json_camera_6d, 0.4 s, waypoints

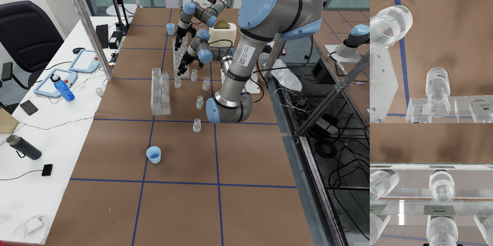R -67 -577 1452, -33 56 76, 6 81 -58, 40. L -39 -356 1310, -49 49 73, -4 82 -58, 58. Camera 1000, -1 -58 -82
{"right": {"position": [-0.067, -0.577, 1.452], "rotation": [0.942, 0.146, 0.303, 0.060, 0.814, -0.578], "gripper": 0.040}, "left": {"position": [-0.039, -0.356, 1.310], "rotation": [0.873, 0.310, 0.378, -0.041, 0.817, -0.576], "gripper": 0.058}}

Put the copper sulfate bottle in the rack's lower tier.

{"right": {"position": [-0.067, -0.636, 1.371], "rotation": [0.942, 0.145, 0.302, 0.060, 0.815, -0.577], "gripper": 0.000}, "left": {"position": [-0.039, -0.356, 1.310], "rotation": [0.873, 0.310, 0.378, -0.041, 0.817, -0.575], "gripper": 0.058}}
